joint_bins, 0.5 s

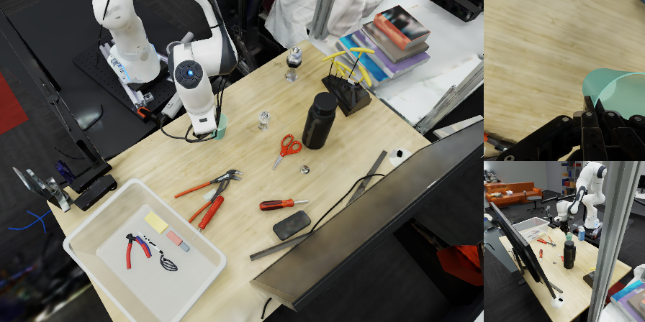R joints 50 14 -56 -146 37 145 -47, 417 -42 97, -7 16 -99, -15 97 17, 5. Camera 900 -415 1029, -31 34 -89, 75 67 0

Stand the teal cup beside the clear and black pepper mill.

128 128 128 128 127 128 129 1
